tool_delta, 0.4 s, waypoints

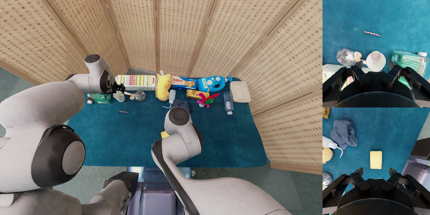R 58 689 115, 0 100 0, 26 0 -97, 85. L -318 736 402, -2 100 0, -99 -2 -11, 85. Camera 853, 0 93 37, 100 0 0

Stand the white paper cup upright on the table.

R500499500500500500501 L496499504502500501500
